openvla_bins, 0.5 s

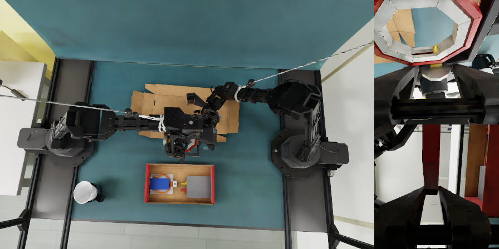R 49 57 883, -42 88 -25, -4 26 97, 15. L -72 56 869, -50 28 82, -6 93 -35, 46. Camera 1026, 0 -24 -97

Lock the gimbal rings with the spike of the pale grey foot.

128 128 128 127 128 129 158 129 129 130 129 128 127 0
